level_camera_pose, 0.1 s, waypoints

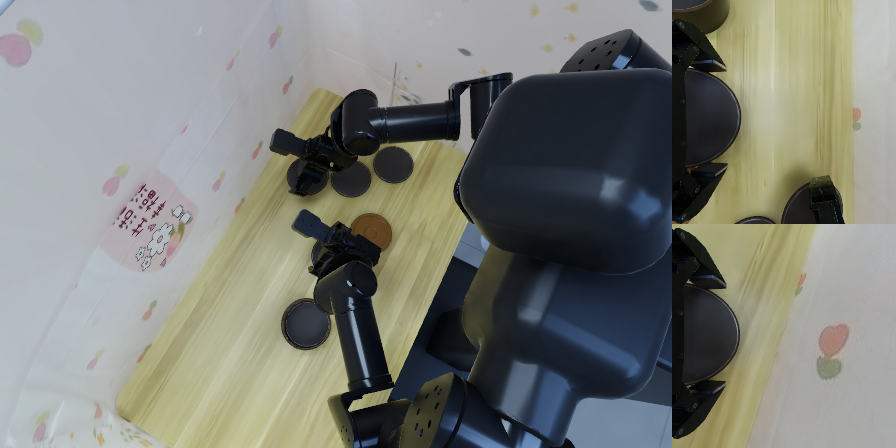R -109 1051 448, -50 86 9, 17 0 99, 103. L -36 1047 241, -37 91 20, 47 0 88, 103. Camera 1087, 0 96 28, 100 0 0
R473763362450586509517500599103 L491762310463591520547500588103

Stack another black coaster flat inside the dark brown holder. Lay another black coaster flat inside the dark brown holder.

R473763362449586509517500599095 L486756298453583530554500584093
